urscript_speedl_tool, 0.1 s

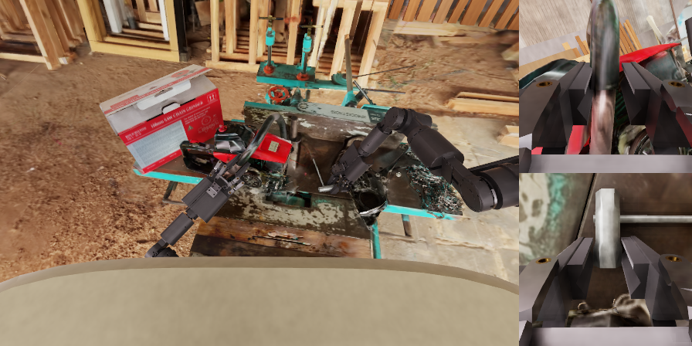R 274 787 471, -24 97 -4, -17 0 99, 25. L -54 609 447, 64 -15 75, 74 38 -56, 23. Base. Head 0 56. Camera 805, 0 83 56, 100 0 0

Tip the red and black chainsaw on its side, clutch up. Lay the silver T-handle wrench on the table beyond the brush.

speedl(in_tool([0.032, 0.010, -0.136, 0.00, 0.00, 0.00]), a=5) # right
rq_move(196) # right
speedl(in_tool([0.028, -0.013, 0.005, 0.01, -0.02, 0.03]), a=5) # left
rq_move(255) # left
set_base([0.000, 0.000, 0.00])
set_head([0.00, 0.00])
